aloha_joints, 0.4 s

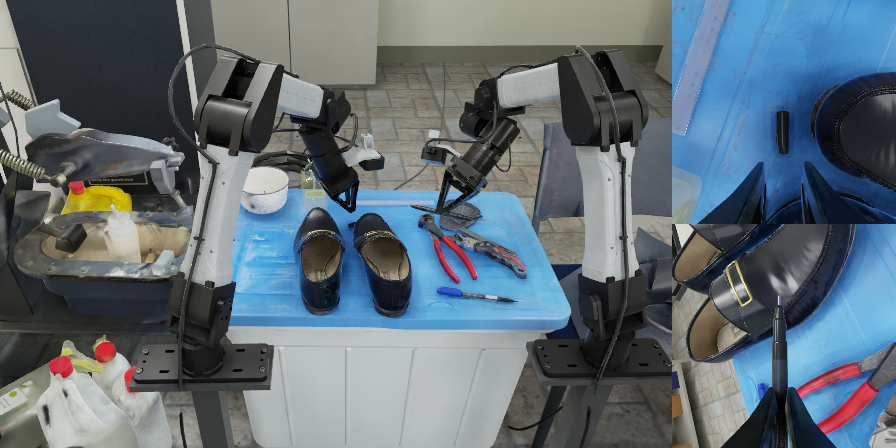R joints 18 115 87 -73 -42 -43, 291 -101 108, -33 60 -73, 72 -35 -60, 9. L joints -25 119 90 -48 17 41, 381 73 61, 7 -36 -93, -93 -35 6, 25. Camera -613 120 702, 82 -2 -57, -2 -100 0
[-0.444, 2.077, 1.570, -0.833, 0.297, 0.717, 0.25, 0.308, 2.000, 1.519, -1.268, -0.731, -0.743, 0.09]

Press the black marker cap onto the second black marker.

[-0.466, 2.123, 1.550, -0.735, 0.288, 0.686, 0.24, 0.308, 2.000, 1.520, -1.269, -0.731, -0.743, 0.00]
